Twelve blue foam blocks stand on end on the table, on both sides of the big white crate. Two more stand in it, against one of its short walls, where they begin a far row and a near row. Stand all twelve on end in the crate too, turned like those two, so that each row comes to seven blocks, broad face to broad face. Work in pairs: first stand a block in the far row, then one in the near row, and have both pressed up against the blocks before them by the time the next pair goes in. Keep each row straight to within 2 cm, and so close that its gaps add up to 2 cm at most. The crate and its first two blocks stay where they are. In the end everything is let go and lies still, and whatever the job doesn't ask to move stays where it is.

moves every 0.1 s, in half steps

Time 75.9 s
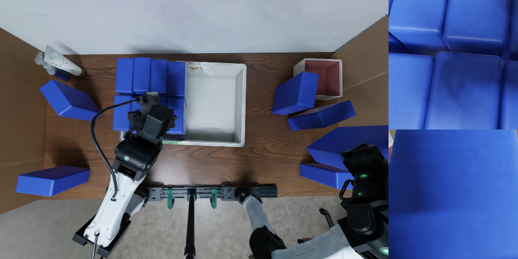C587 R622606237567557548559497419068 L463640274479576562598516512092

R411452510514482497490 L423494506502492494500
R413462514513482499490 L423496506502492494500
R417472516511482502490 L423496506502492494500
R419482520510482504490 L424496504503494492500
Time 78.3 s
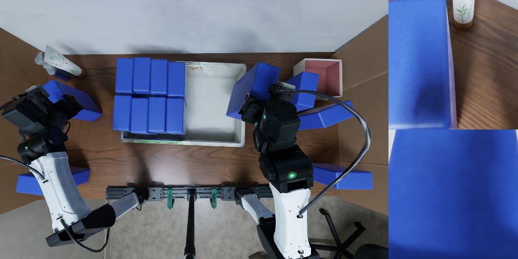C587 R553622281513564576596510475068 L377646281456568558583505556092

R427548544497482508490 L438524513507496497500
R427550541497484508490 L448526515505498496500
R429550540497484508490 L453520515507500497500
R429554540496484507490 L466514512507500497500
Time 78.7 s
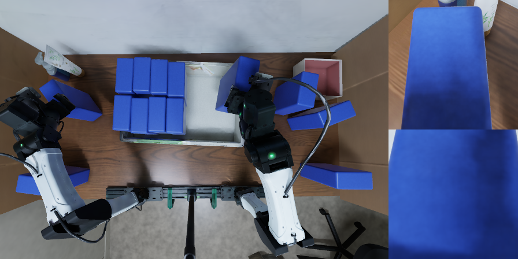C587 R542629289505564577598512484068 L367651282453567558580504560092

R430556539496484507490 L478508512507502497500
R430558536496486507490 L490504512505504496500
R430562532496486507490 L495504511505504496500
R431564530496486507490 L495504511
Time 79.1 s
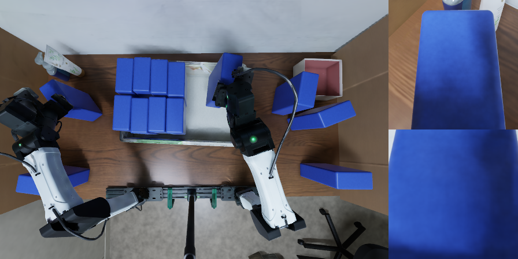C587 R531638298498564577599514491068 L363652282453566558579503561092

R434566529496486507490 L498500511
R438568523496488507490 L499500509
R445566515496490507490 L501502510
R454560509497492505490 L501502510
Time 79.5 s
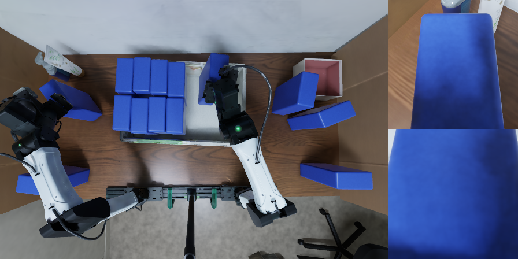C587 R524646302493564576599516496068 L363651282453566559579502561092

R461550506497492505490 L500502507
R470538502495494504490 L500502504
R474532500495496504490
R475528498497496505490 L501496503
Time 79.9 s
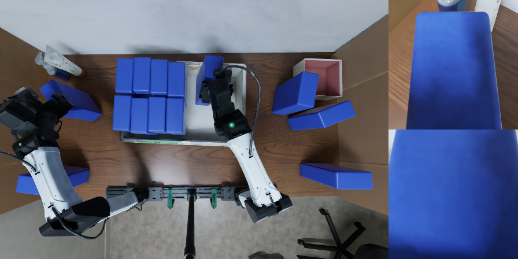C587 R520653304491565575599516498068 L363652283455566560580501560092

R475526498498496506490 L499494502
R477528495497496505490 L499494502
R479528496498496503490 L499496502
R480528494498496503490 L499496502
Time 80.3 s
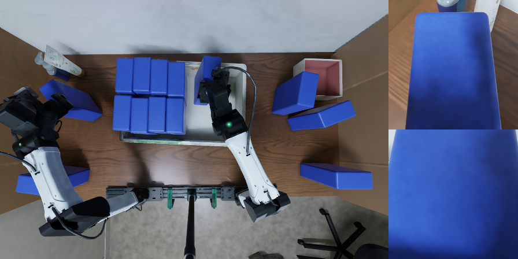C587 R519655305490565576599517499068 L363652283455566560580501560092

R480528494498496503490 L499496502
R483524494495496504490 L499496502
R484520495495496504490
R485514493
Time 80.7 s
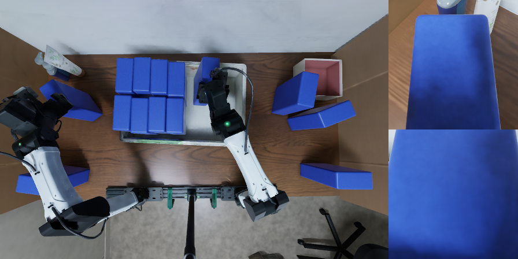C587 R518657305490565575599517499068 L363652283455566560580501560092

R485510493
R487508494
R487508494
R488510493
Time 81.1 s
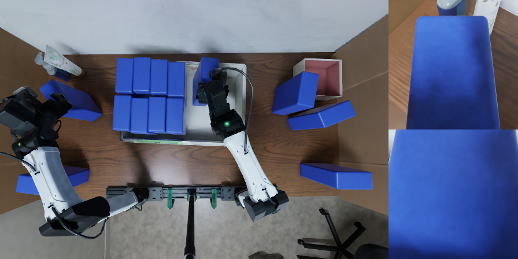C587 R517658304489565575598517500068 L363652283455566560580501560092

R492508495
R497504498
hold
hold
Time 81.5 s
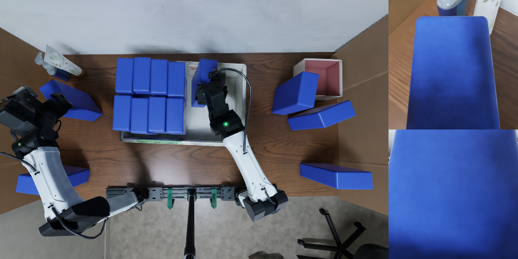C587 R516659304487566574598518500068 L363652283455566560580501560092

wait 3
R490500505503502499490 L499510502
R477500509 L498520503
R464508512 L496542507
R459508516503502499490 L497568505
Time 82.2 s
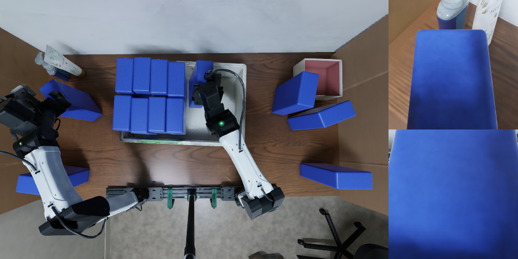C587 R512663304486568572598518501068 L362651285453562563580501560092

R468500517506504502490 L500594500492498495500
R479490518510506504490 L502606497490498494500
R486486515510504504490 L506596494490498494500
R486492510507502504490 L508584491492498495500
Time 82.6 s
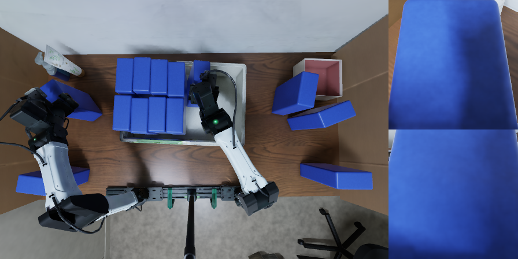C587 R510665305488567574598517500068 L361663286454564562580500560092

R491492506505502503490 L508566491493500496500
R495492504 L507556488493500496500
R496492502 L509544489492500497488
R494494501 L509536489493500496488
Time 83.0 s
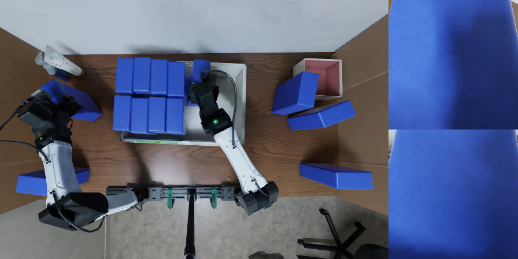C587 R510665306488566574598518500068 L361667286454564562580500560084

R494494501 L508532491495500497493
R494492501 L508532491495500497500
R494492501 L508532491493500496500
R494492501 L509532489493500496500
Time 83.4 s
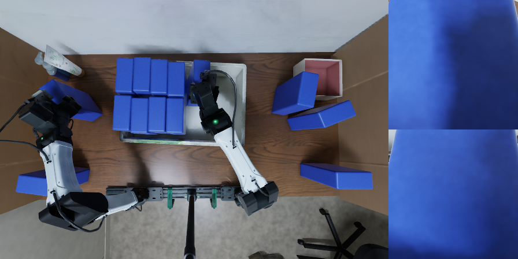C587 R510665306488566574598518500068 L361668286454564561580500560080

R494494501 L507516493495500497475
R494494501 L506502494496500500475
R496494500 L504490498497500501487
R496494500 L502486497497500501489
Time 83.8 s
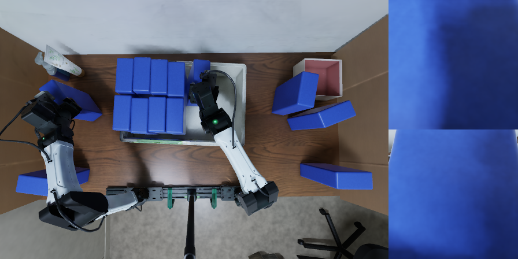C587 R509665306489565575598518500068 L362670286455565560580500560067

R496496500 L500470496498498499489
R497496501 L499452497500498500489
R497494501501500503514 L503426499502500504490
R497494501501500503511 L503402502507500507490
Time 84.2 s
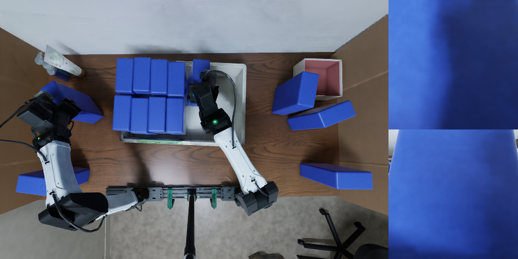C587 R508664306488564576598520499074 L363669284457570557580501560067

R500490500500500500506 L508376503512500510490
R509490496 L510354504519500515490
R514486500497500493500 L516340505523500517490
R513486501499500494500 L516356505523502517490
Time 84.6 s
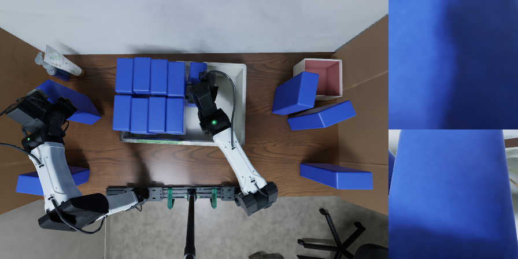C587 R507663306486564575598521499078 L364661283457571556580501560067

R512460503 L529336499526502519490
R512440503 L543322492526502519490
R511444505 L536342492524502518490
R510436506 L544326490529502521490
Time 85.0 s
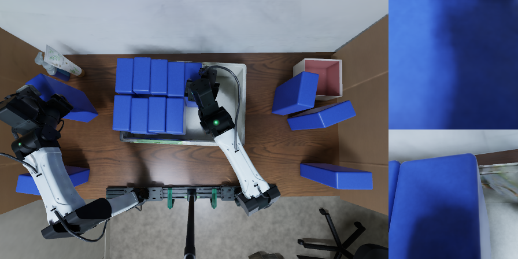C587 R507655306486564576598522499078 L369648283456567560581502558067

R513436501498498492500 L552326481528502520490
R510446506502498494500 L544354483524502515490
R521450508502498494500 L544352483527502517490
R536468504495498490500 L544360478525500516490
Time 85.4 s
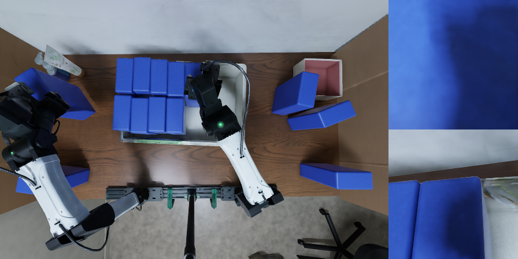C587 R508643305485563576597523500078 L376635282455563563582502557067

R561468505496500488511 L557360474525502516490
R585474509496500488511 L562350473528504515490
R576498508492500486506 L543368473526502514490
R576486503496498488500 L542370472526500514490
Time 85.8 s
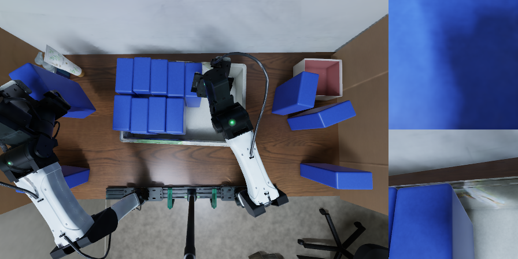C587 R515641305488566575598521497088 L383626281455559567584502554067

R581478499499496487505 L548376469526502514490
R599480494495496485505 L564372467526504514490
R611476490495498485500 L568364463529504514490
R610474487497498486500 L570360457530504512490
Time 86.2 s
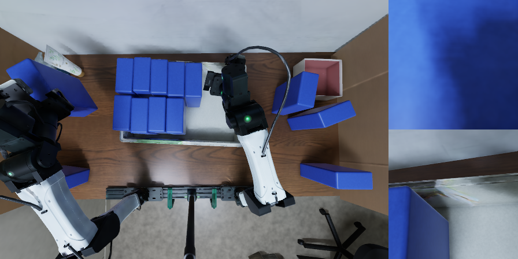C587 R527641306491569572598518494092 L391618280455555571586503552067

R605476484499496487500 L571364455530504512490
R603482483496496488500 L569372454529504511490
R604496478494496487500 L572382453530506509490
R604508478491496487500 L575390453529506507490
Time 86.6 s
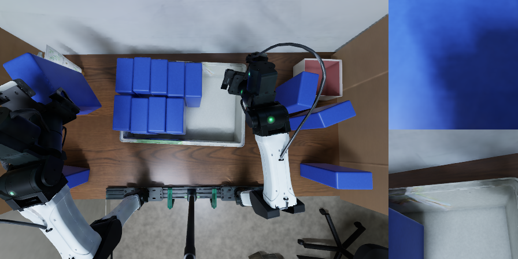C587 R544638306494569572598517492092 L404606277458548577589502546067

R599512478490496486500 L574396450527506505490
R600514476490496486500 L577400449526506504490
R600514473490496486500 L575404448527504503490
R600514473490496486500 L575408448525504502490
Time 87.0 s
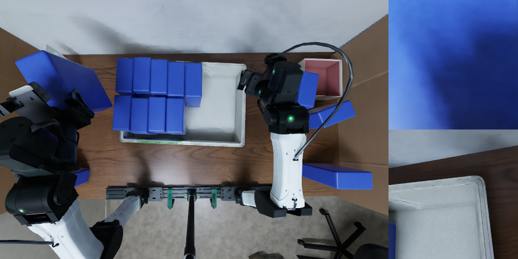C587 R559639305498572570598514489092 L419600275464545582592501540067

R599514470490496486500 L572414446526504500490
R597514469491496487500 L570418445524506499490
R596516471491496487500 L569424444525506497490
R596516468490496489500 L567426443524506496490
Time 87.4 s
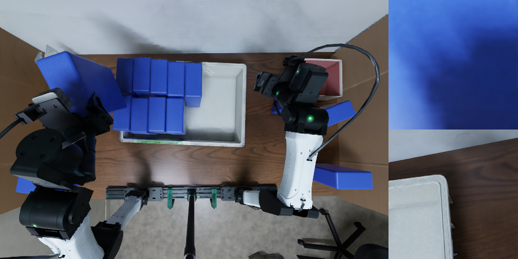C587 R572640304501573569598512486092 L432596272470542586594500533067

R596516468490494489500 L567430443525504494490
R595520470490494489500 L563432445523504493490
R594522472490494489500 L559436445521504492490
R593528473490496489500 L557438444521504492490
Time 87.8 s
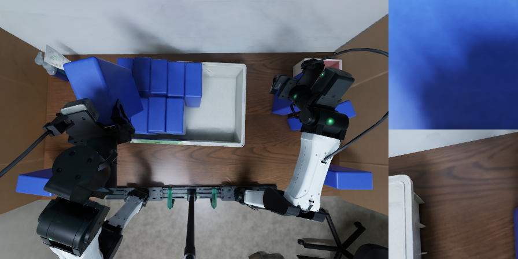C587 R588641301505573568598509483092 L450593268479539590597498523067

R592532475488496490500 L556442448520504491490
R593540476488496490500 L555448450518504490490
R596546480486496491500 L555450454518502490490
R594546482488496493500 L556458460516502489490
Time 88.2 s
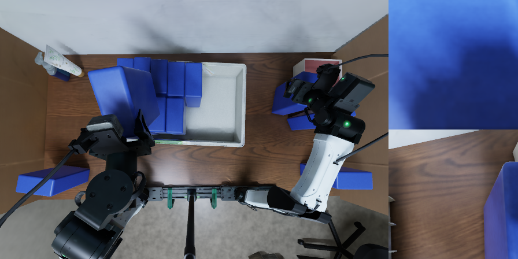C587 R602644298509575566598506480092 L464590262488536593599495515067

R591546484488494493500 L559468464514504490490
R585540485491494492500 L557470463513504491490
R580536486494494491500 L555470462513504491490
R564532489494494491500 L555472462511502490490
